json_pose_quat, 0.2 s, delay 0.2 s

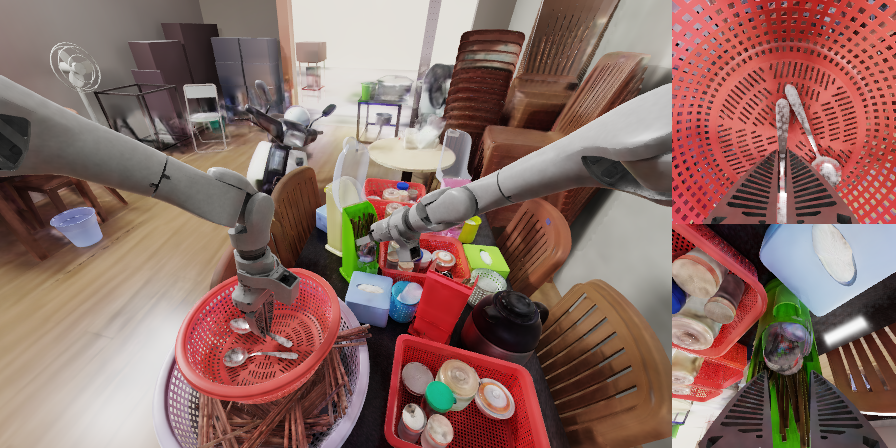R 741 -69 191, 58 39 -71, -54 84 2, 53. L 433 201 149, -9 4 -100, -92 38 9, 8. Base. Camera 53 25 746, 81 1 -58, 1 -100 1
{"right": {"position": [0.741, -0.069, 0.191], "rotation": [0.363, -0.258, 0.888, 0.116], "gripper": 0.053}, "left": {"position": [0.433, 0.201, 0.149], "rotation": [0.025, 0.557, -0.829, -0.041], "gripper": 0.008}, "base": [0.000, 0.000, 0.000]}

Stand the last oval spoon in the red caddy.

{"right": {"position": [0.727, -0.076, 0.207], "rotation": [0.361, -0.255, 0.889, 0.117], "gripper": 0.055}, "left": {"position": [0.432, 0.201, 0.172], "rotation": [0.025, 0.558, -0.829, -0.042], "gripper": 0.000}}
